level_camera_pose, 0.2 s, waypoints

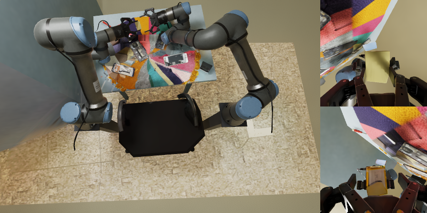R -130 991 775, -95 25 -18, 30 58 -76, 88. L -156 971 751, 82 25 51, -29 -58 76, 50. Camera 1118, -1 98 22, 100 1 0
R468748444405525482530558424088 L461743438582525551471442576050

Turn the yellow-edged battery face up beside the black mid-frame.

R466748444405524482529558424066 L461743438582525551471442576041
